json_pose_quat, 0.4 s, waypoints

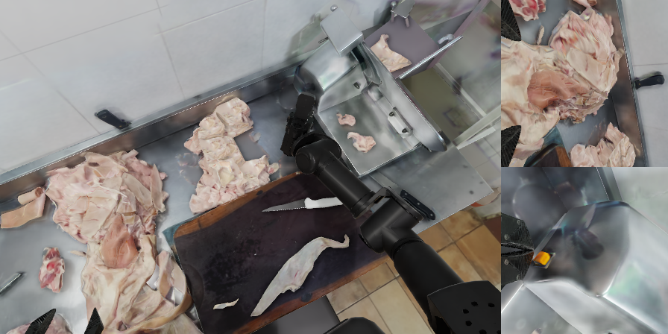R 679 -408 58, 58 -62 -53, -72 -69 1, 0. L 376 424 179, 75 -35 -57, -42 -91 2, 95. Camera 227 33 964, 34 -16 -93, -43 -90 0
{"right": {"position": [0.679, -0.408, 0.058], "rotation": [0.195, 0.805, -0.342, 0.444], "gripper": 0.000}, "left": {"position": [0.376, 0.424, 0.179], "rotation": [0.106, 0.866, -0.184, 0.453], "gripper": 0.095}}

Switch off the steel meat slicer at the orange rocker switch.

{"right": {"position": [0.683, -0.413, 0.060], "rotation": [0.195, 0.800, -0.352, 0.445]}}
